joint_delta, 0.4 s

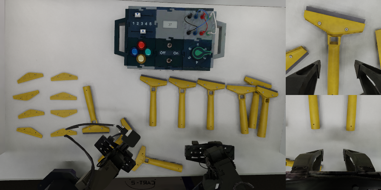R joints 21 -8 58 -1 42 -157, 193 -214 113, -1 0 -100, -2 -100 0, 44. L joints -50 11 50 0 26 -10, 167 89 60, 2 -3 -100, -66 -75 1, 55. Camera 431 -9 875, -8 1 -100, 0 -100 -1

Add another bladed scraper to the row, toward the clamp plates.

R500500500500500500501 L506508508497498499501
